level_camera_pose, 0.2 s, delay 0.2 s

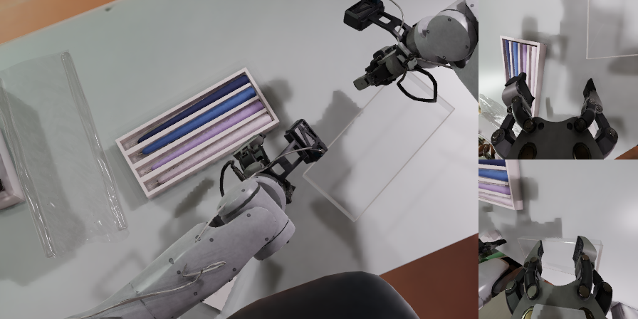R 235 1196 408, -43 90 -2, 70 35 62, 61. L 56 1219 248, 13 85 51, 65 31 -69, 100. Camera 1288, 0 98 21, 100 0 0
R559799352457590498570535562061 L514805312513585551565531431100

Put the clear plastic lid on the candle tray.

R575802351454589497566537566060 L525804304516579559569534436100
